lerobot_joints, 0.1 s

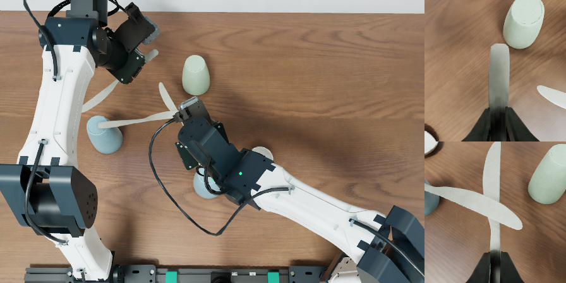R joints 53 93 62 -11 16 15, 313 77 167, 65 40 -65, 50 -86 -2, 10. L joints -3 111 109 -65 17 39, 451 192 216, 37 -29 -88, -68 -73 -5, 13. Camera 28 35 899, 34 -1 -94, 0 -100 1
{"right_j1.pos": 52.5, "right_j2.pos": 92.8, "right_j3.pos": 61.8, "right_j4.pos": -10.6, "right_j5.pos": 15.6, "right_j6.pos": 15.5, "right_grip.pos": 11, "left_j1.pos": -2.7, "left_j2.pos": 110.8, "left_j3.pos": 108.6, "left_j4.pos": -64.9, "left_j5.pos": 16.5, "left_j6.pos": 38.7, "left_grip.pos": 14}

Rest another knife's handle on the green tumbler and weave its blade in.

{"right_j1.pos": 52.5, "right_j2.pos": 92.8, "right_j3.pos": 61.8, "right_j4.pos": -10.6, "right_j5.pos": 15.6, "right_j6.pos": 15.5, "right_grip.pos": 0, "left_j1.pos": -7.3, "left_j2.pos": 119.4, "left_j3.pos": 116.4, "left_j4.pos": -65.6, "left_j5.pos": 11.0, "left_j6.pos": 25.3, "left_grip.pos": 0}
